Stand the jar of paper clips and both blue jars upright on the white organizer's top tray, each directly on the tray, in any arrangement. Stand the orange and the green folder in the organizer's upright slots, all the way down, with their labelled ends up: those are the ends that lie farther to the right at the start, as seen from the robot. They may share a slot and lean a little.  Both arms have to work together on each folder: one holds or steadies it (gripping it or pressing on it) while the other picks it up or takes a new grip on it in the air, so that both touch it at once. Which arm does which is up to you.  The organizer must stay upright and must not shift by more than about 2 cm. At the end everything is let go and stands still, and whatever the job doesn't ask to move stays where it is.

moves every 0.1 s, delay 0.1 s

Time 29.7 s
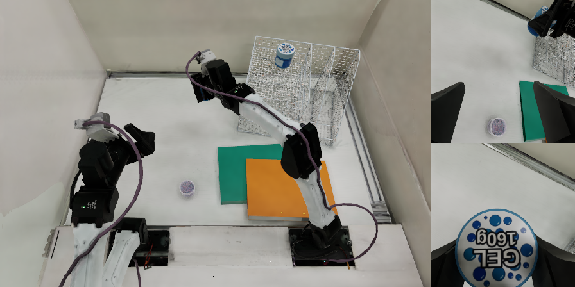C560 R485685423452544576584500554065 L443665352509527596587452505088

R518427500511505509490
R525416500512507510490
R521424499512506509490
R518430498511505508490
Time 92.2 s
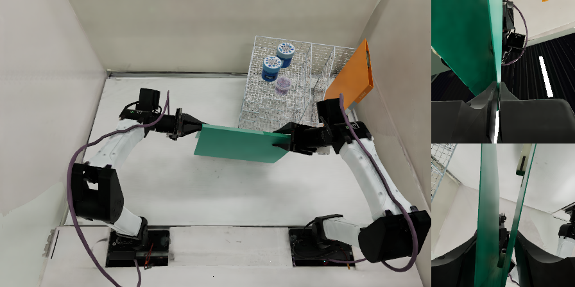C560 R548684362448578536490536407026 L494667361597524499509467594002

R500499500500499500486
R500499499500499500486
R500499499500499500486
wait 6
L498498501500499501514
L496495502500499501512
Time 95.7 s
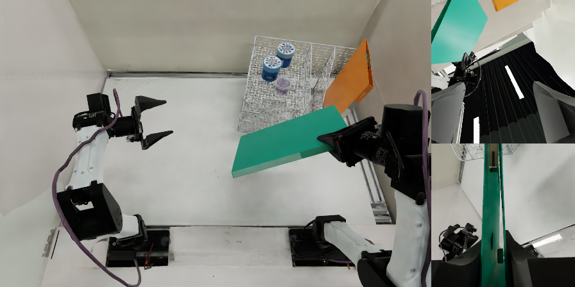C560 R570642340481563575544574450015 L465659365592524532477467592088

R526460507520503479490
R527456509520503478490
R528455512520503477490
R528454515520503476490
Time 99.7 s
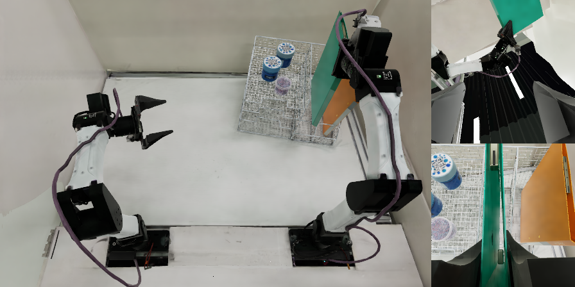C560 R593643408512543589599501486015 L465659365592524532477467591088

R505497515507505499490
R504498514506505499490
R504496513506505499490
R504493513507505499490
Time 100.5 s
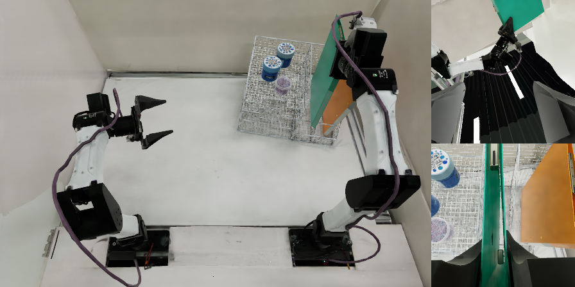C560 R593646410513545589599501485015 L465659365592524532477467591088

R504489510508505499490
R503489508507503500490
R502489506506502500490
R501491504505501501490
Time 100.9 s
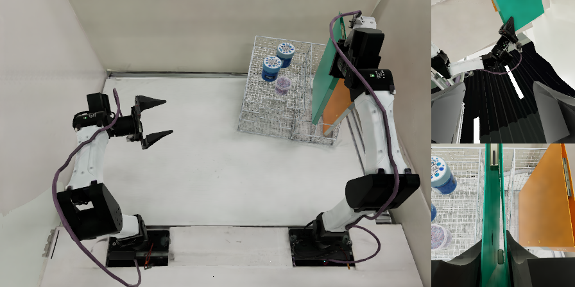C560 R594645412516541590598500482015 L465659365592524532477467591088

R501494502
R500498500
hold
hold
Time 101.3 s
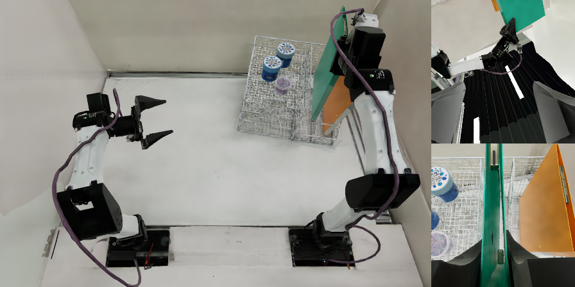C560 R594643413517538591598501481015 L465659365592524532477467591088

R500500498
R500500498
R500499498
R500499498
R500499498
R500499498
R500499498
R502497509503500500490
R504494520506500499490
R504490524510500500490
R503488527513500500490
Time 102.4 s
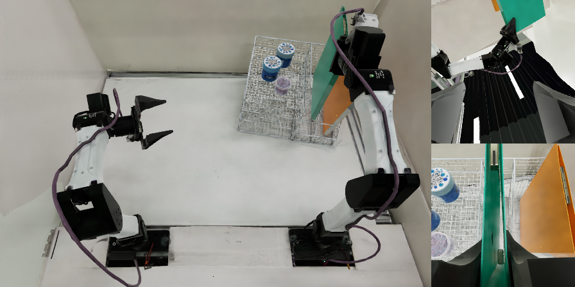C560 R594642414517536592598502482015 L465659365592524532477467591088

R504506522511499500490
R505525517507500501490
R504540511503499502490
R504536507503499502490
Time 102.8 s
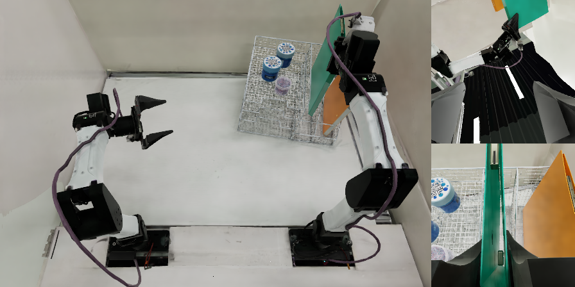C560 R595652419516534593598503482015 L465659365592524532477467591088

R503520504505499502490
R504510503508499503490
R506507503508500503490
R508509503507500503490
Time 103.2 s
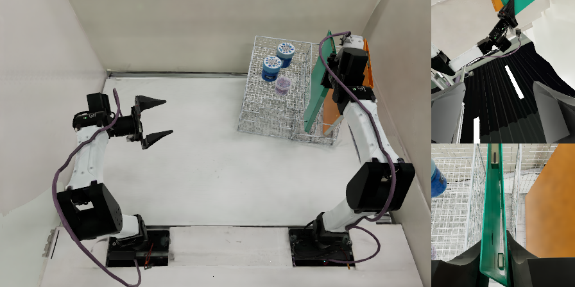C560 R596665419514537592598505483015 L465659365592524532477467591088

R509513503505501503490
R507515501503501502490
R505519499499501501490
R503516498
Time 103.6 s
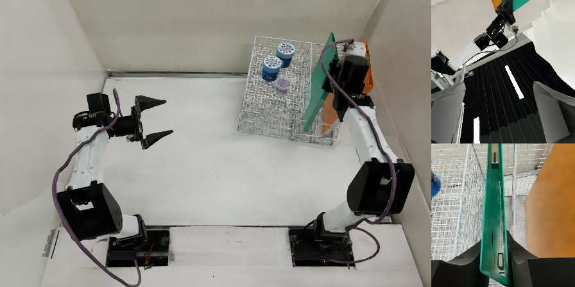C560 R598668420515533593598507482015 L465659365592524532477467591088

R502515498497500500490
R502513497496501500516
R502512497496501500516
R502510493495501500527
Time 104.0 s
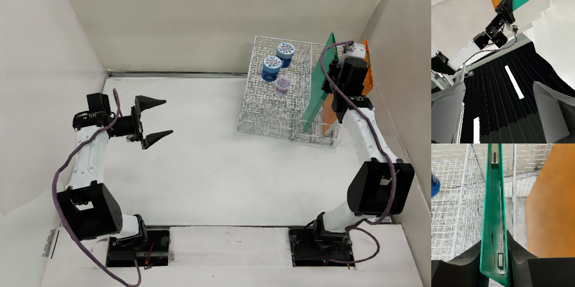C560 R598668420515532594598507482021 L465659365592524532477467591088

R502510488495501501514
R501510481493501501509
R499513474492501501500
R498516463490502501500
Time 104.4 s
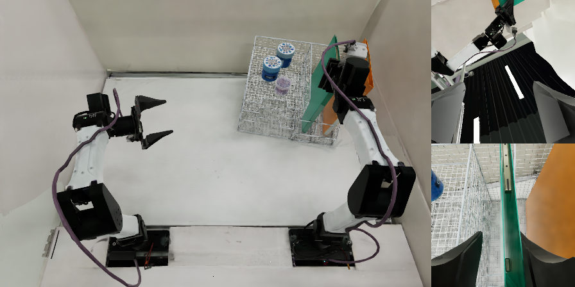C560 R598664418515529595598508482041 L465659365592524532477467591088

R496521455487502501500
R496519449487503501500
R497516449488504501500
R496517453488504501500
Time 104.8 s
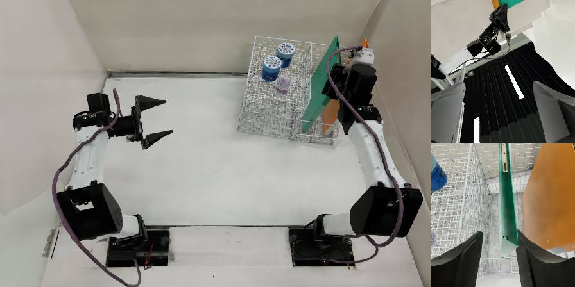C560 R598660405517529594598508480041 L465659365592524532477467591088

R492519461488502501529
R490523469488501501529
R489527475487501501521
R491528479487501501500
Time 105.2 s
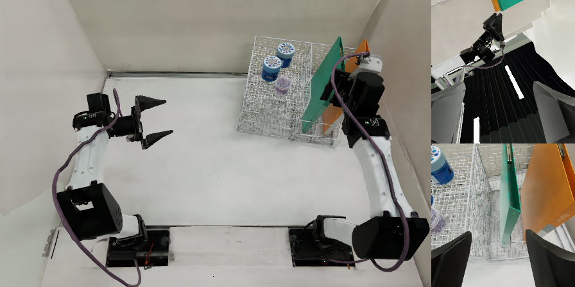C560 R595655395517527595598510480069 L465659365592524532477467591088

R493527483488501500500
R495527485488502500500
R492525488490500499518
R488522490491499498518
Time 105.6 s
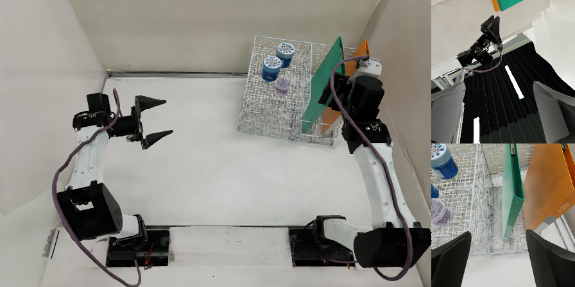C560 R593654392516528595598510480072 L465659365592524532477467591088

R490524493491499498513
R495525495490500498500
R500527496489501498500
R501528497489501499500
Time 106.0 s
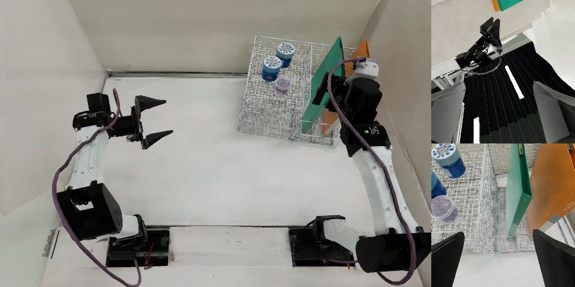C560 R590653390515526595598510482087 L465659365592524532477467591088

R501528497489501499500
R501528497489501499500
R501526497490501499500
R500523499491501499500
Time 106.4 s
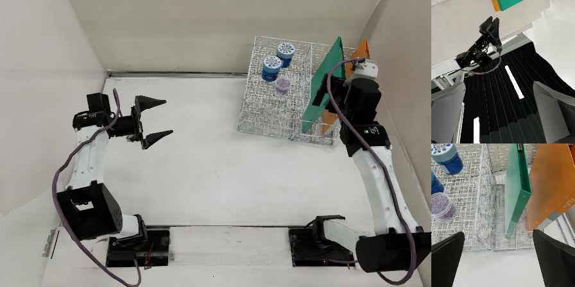C560 R590656390515530594598509481087 L465659365592524532477467591088

R499515499494500499500
R499506500
hold
R500497500
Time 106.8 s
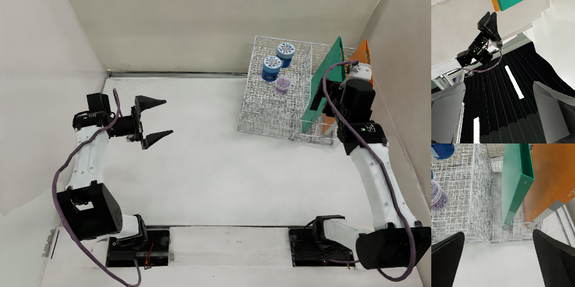C560 R590661390516536592598507481087 L465659365592524532477467591088

R500496500
R500496500
R500496500
R500496500
R500496500
R500497500
R500497500
R500497500
R500497501
R500498501
R500498501
hold
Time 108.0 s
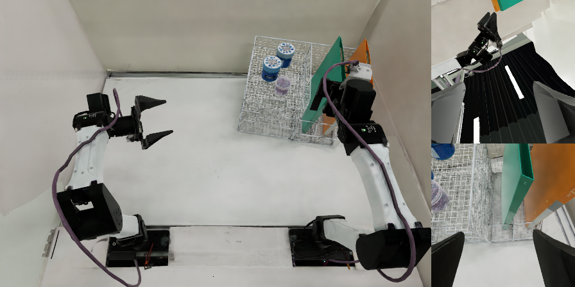C560 R590661389516536592598507481087 L465659365592524532477467591088

hold
hold
hold
hold
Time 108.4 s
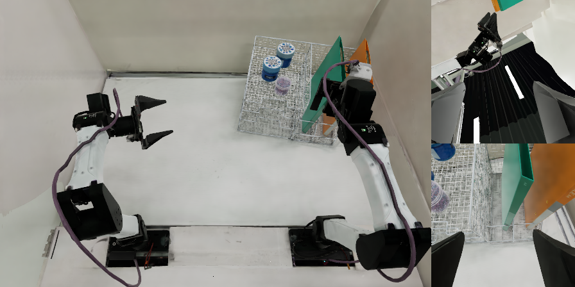C560 R590660390516535592598507481087 L465659365592524532477467591088

hold
hold
hold
hold
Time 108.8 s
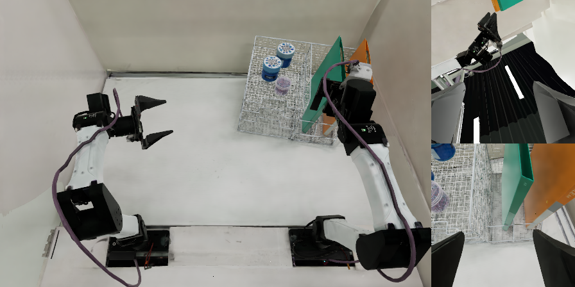C560 R590660390516535592598507481087 L465659365592524532477467591088

done
